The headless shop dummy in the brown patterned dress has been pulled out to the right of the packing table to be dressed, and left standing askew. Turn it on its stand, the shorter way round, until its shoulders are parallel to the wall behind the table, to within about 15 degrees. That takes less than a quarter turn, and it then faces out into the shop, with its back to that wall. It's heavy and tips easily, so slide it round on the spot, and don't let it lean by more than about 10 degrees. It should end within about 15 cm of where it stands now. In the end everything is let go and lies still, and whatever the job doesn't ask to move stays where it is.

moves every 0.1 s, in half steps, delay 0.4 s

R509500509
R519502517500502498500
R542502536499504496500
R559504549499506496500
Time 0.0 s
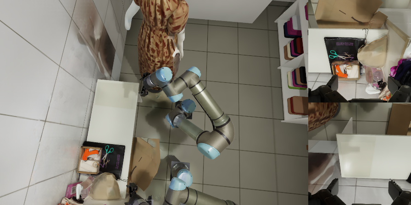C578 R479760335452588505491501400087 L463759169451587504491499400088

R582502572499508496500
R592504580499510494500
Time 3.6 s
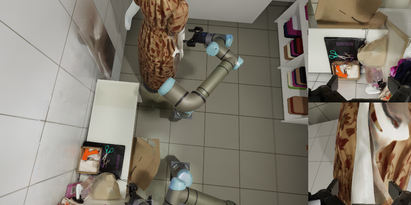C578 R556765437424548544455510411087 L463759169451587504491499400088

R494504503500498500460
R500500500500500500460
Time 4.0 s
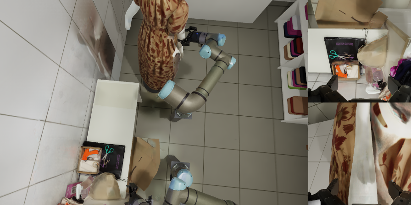C578 R550769440424548544455510411077 L463759169451587504491499400088

R500500500500500500460
R500502500500500500461
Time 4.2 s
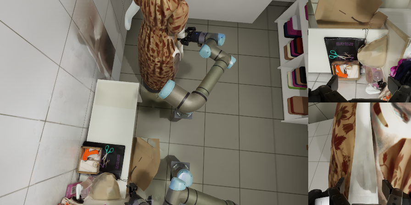C578 R550769440424548544456510411049 L463759169451587504491499400088

R500502500500500500462
R500502500500500500462
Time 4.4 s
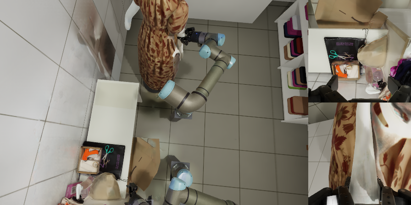C578 R550769440424548543456510411039 L463759169451587504491499400088

hold
hold
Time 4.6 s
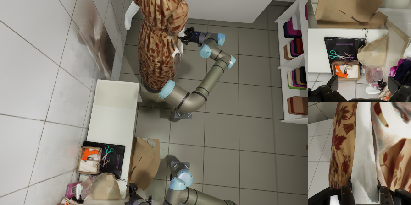C578 R550769440424548544456510411038 L463759169451587504491499400088

hold
hold
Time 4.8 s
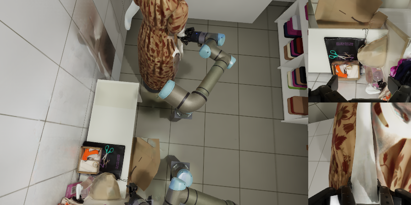C578 R550769440424548544456511411038 L463759169451587504491499400088

hold
hold
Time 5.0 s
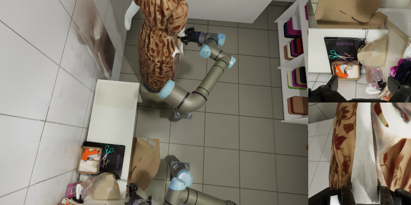C578 R550769440424548544456511411038 L463759169451587504491499400088

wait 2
R513502490
R525502480
R532502473498504500490
R530500475500508498490
R523500480500514500490
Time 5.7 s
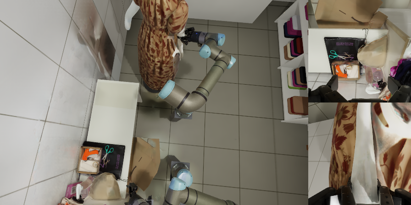C578 R551769440424548544456510411038 L463759169451587504491499400088

R516500483500520500490
R512500484500524500490
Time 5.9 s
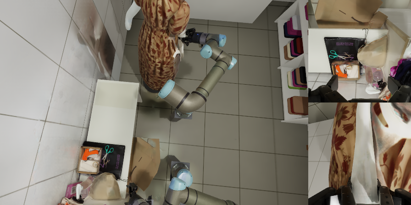C578 R554769437424548544455510411038 L463759169451587504491499400088

R509500482500526500490
R510500484500524500490
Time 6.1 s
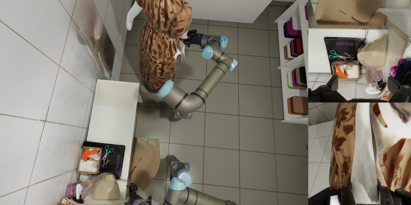C578 R556770435426548548451510414038 L463759169451587504491499400088

R508500485500524500490
R506498489500518500490
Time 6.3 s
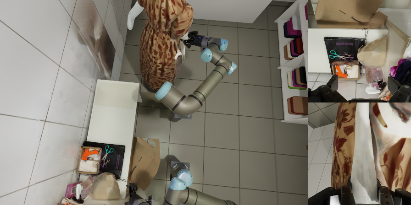C578 R556770434430548553444510418038 L463759169451587504491499400088

R505500491500512500490
R503500495
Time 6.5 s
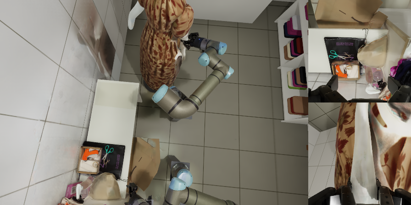C578 R557770433434548558438510422038 L463759169451587504491499400088

hold
hold
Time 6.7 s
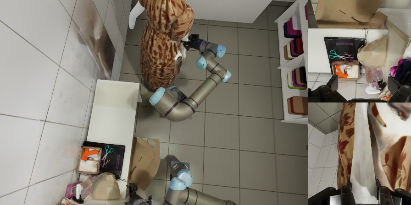C578 R558770431438548562434510426037 L463759169451587504491499400088

hold
hold
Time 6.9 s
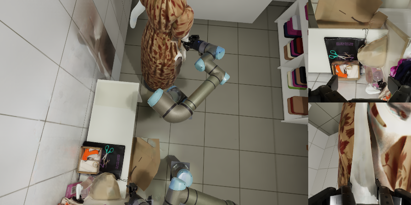C578 R558770431439548563433510426037 L463759169451587504491499400087

L498502511500504500500
L495502519500506502500
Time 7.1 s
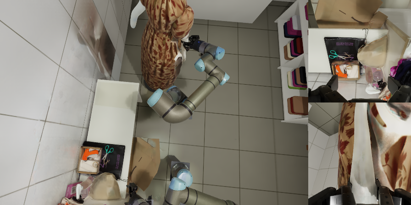C578 R558770431439548563433510426037 L463759169451587504491499400087

L489506546501514504500
L484510565501520506500
L477514595501530508494
L473516610501536508494
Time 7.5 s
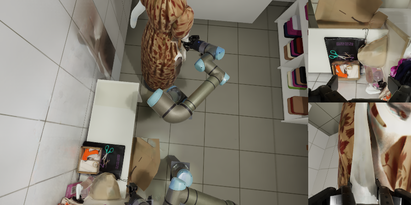C578 R558770431439548563433510426037 L462759172450586505489500401087

L471520632504542510488
L468522641504546510494
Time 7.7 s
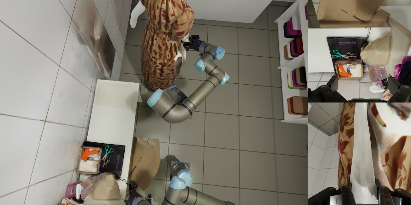C578 R558770431439548563433510426037 L461760176449586508484500401087

L468526653506550511488
L466528657506552511494
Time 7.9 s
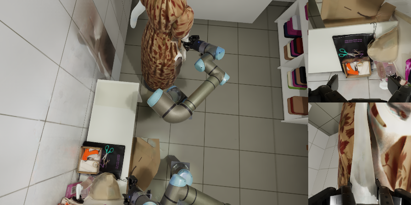C578 R558770431439548563433510426037 L458761189448584516470499405081

L469532663510552511488
L469534663510552511494
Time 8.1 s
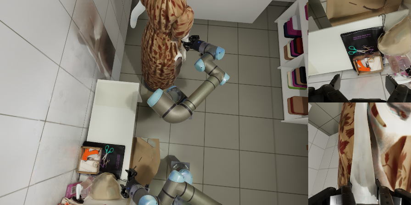C578 R558770431439548563433510426037 L455763202448582525457500410075

L473536662512552510488
L478538664512552510494
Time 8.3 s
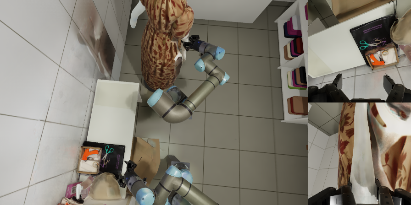C578 R558770431439548563433510426037 L452766216450579535442500418069

L482542663514550510488
L484544665514552510494
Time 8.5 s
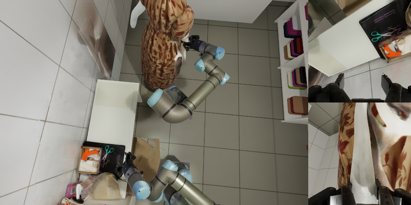C578 R558770431439548563433510426037 L450768228453577543433500426063

L486546664515552508488
L490550664517552507494
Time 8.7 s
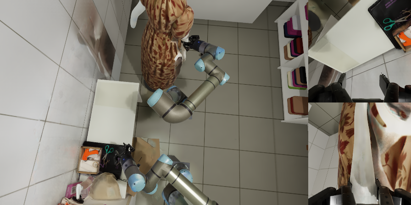C578 R558770431439548563433510426037 L447772246460573556419500441057

L496556665519550505488
L500558664521550505494
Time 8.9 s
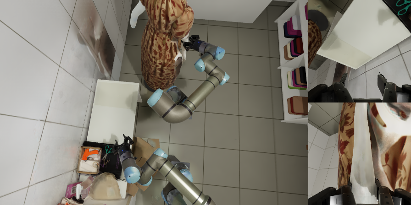C578 R558770431439548563433510426037 L446775257465570563413500451050

L506562663521550503488
L511564660523550502493
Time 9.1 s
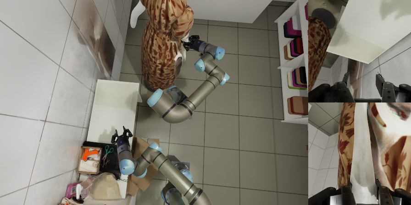C578 R558770431439548563433510426037 L445781276478564573404500471044

L521568657522548500488
L525568656522546498493
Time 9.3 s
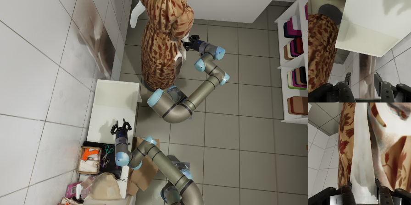C578 R558770431439548563433510426037 L445785287486560579402501482038

L534570650520542497488
L542570647519542495493
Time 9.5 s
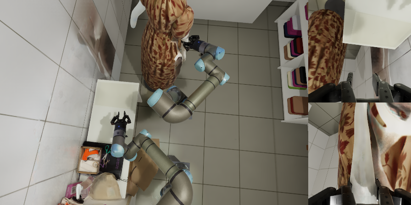C578 R558770431439548563433510426037 L446792306502553585400500502032

L555572639517538495488
L560570636517536495494
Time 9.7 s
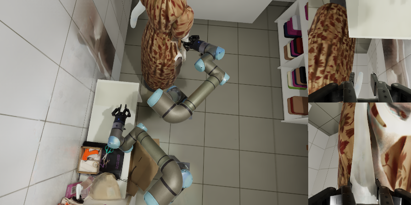C578 R558770431439548563433510426037 L448797316511548587401501513026

L573570630515532494488
L581568625515530494493
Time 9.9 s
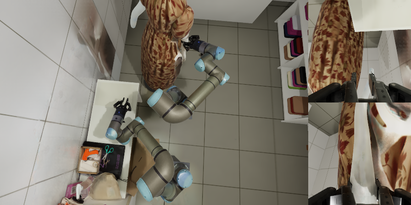C578 R558770431439548563433510426037 L452803330523543587403501526019

L593566615511524494488
L598564608511520494493
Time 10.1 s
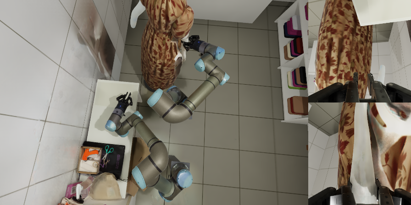C578 R558770431439548563433510426037 L458811345537536586408500539013

L605560599507516495494
L608556592507516495500
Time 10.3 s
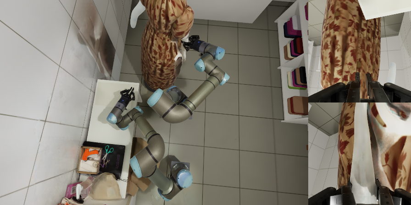C578 R558770431439548563433510426037 L466817356545532583412500547007

L606550582505512495500
L601548575505510495500
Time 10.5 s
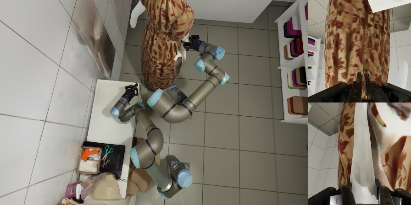C578 R558770431439548563433510426037 L475823366551528582415500553001

L591542564505508495500
L584538557504508497500
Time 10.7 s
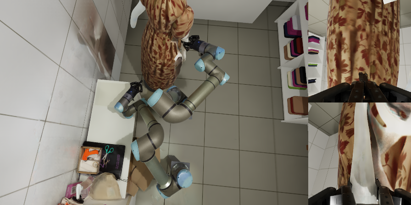C578 R558770431439548563433510426037 L483826372554526580417500556001

L568530546504506497500
L559526537
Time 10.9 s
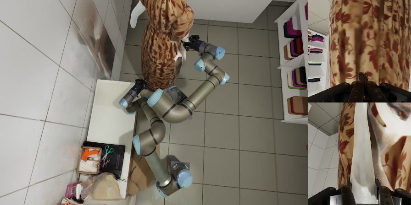C578 R558770431439548563433510426037 L492831379557524579419501558001

L536518525
L527514516
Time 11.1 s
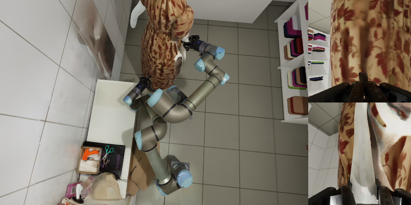C578 R558770431439548563433510426037 L501835386560522577421501561001

L511506508
L507504503
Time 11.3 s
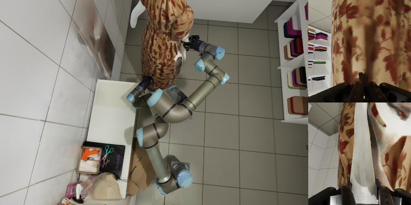C578 R558770431439548563433510426037 L505836388560521577421500562001

hold
hold
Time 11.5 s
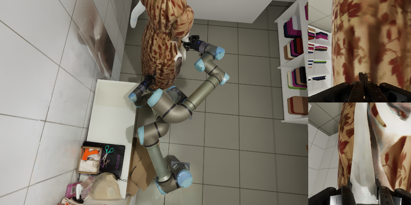C578 R558770431439548563433510426037 L508838390560521577421500562001

hold
L509506507
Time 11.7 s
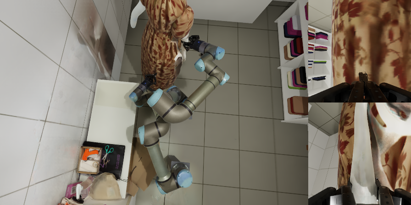C578 R558770431439548563433510426037 L508838390560521577421500562001

L516510514
L527512520
L530512522
R502498502 L526510522
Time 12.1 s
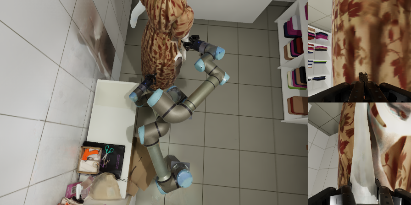C578 R558770431439548563433510426037 L509838391560521577421501562001

R506500501500502500490 L516508524
R512500502500506500490 L504502528500498500500
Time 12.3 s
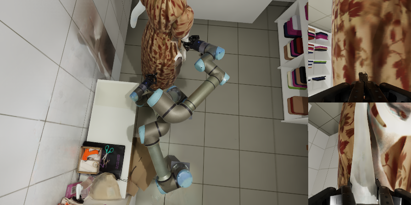C578 R558770431439548563433510426037 L511839392560521577421501562001

R517500503500508500490 L497500533500496500500
R517500503500508500490 L490500540498492500500
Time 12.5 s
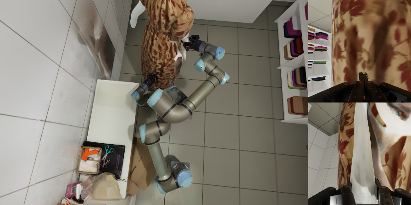C578 R558770431439548563433510426037 L514840394560521577421500562001

R515500506500508500490 L487500547498492500500
R513500504500510500490 L484500549498492500500
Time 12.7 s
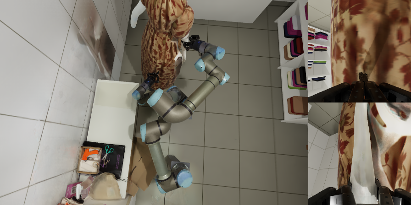C578 R559770431440548564432510428037 L514840397560521577421500561000

R509502503500510500490 L484502551498492500500
R506502497500510500490 L485502545498492500500
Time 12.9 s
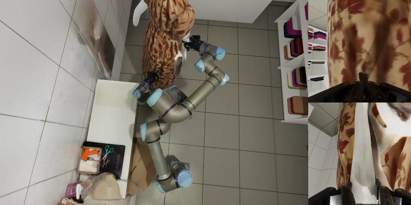C578 R560770432441548565430510429037 L513840399559521578420500560000

R504500497500508500490 L485502543498492500500
R501500496498506500490 L491502530
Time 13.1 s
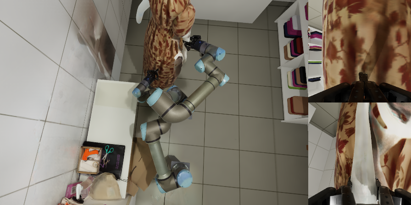C578 R562770432443548567428510432037 L511840405556521580418500557000

L494502523
L498502511
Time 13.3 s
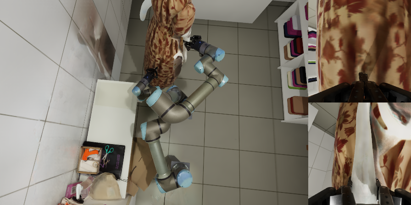C578 R562770432445548569426510434037 L509840409554522581416501555000

L501502504
hold
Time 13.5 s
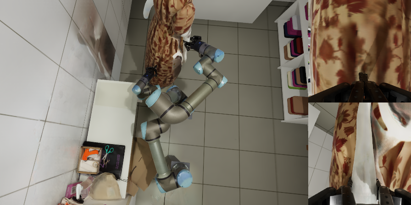C578 R562770432446548569425510435037 L508840412553522582416501554000

hold
hold
